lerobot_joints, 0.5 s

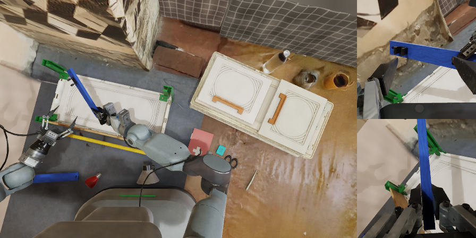R joints -33 74 -50 73 75 4 -1, 438 223 199, 44 82 -36, 57 -57 -60, 12. L joints 40 -10 58 -102 -19 -29 -35, 408 291 297, 86 -43 -27, -51 -69 -52, 80. Camera 303 -199 1137, 9 2 -100, 0 -100 -2
{"right_j1.pos": -33.4, "right_j2.pos": 73.5, "right_j3.pos": -49.8, "right_j4.pos": 73.0, "right_j5.pos": 74.9, "right_j6.pos": 4.0, "right_j7.pos": -1.5, "right_grip.pos": 12, "left_j1.pos": 40.1, "left_j2.pos": -9.8, "left_j3.pos": 58.2, "left_j4.pos": -101.9, "left_j5.pos": -19.0, "left_j6.pos": -28.8, "left_j7.pos": -35.2, "left_grip.pos": 79}

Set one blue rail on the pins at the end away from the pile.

{"right_j1.pos": -33.4, "right_j2.pos": 73.5, "right_j3.pos": -49.8, "right_j4.pos": 73.0, "right_j5.pos": 74.9, "right_j6.pos": 4.0, "right_j7.pos": -1.5, "right_grip.pos": 0, "left_j1.pos": 46.3, "left_j2.pos": -15.8, "left_j3.pos": 51.8, "left_j4.pos": -100.5, "left_j5.pos": -35.8, "left_j6.pos": -35.9, "left_j7.pos": -33.1, "left_grip.pos": 78}
